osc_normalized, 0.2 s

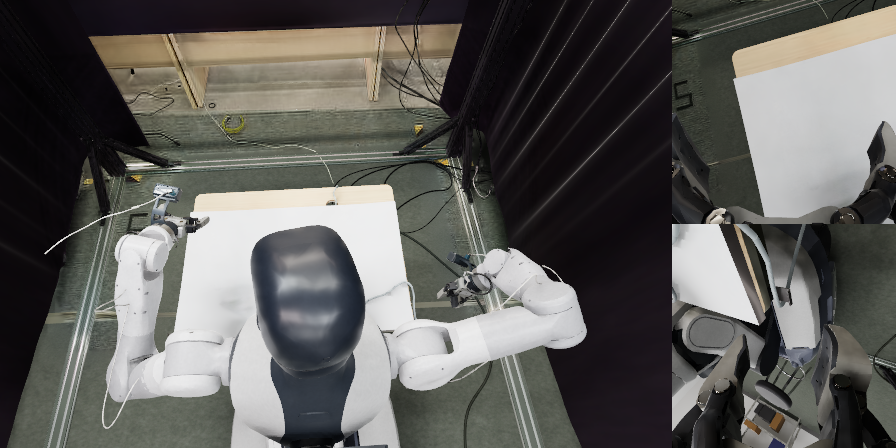R 239 -428 68, -6 51 -86, -15 -85 -50, 50. L 460 361 305, 80 -17 -58, -24 -97 -4, 126. Camera -166 -39 1319, 49 -3 -87, -5 -100 1

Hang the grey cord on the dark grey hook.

done
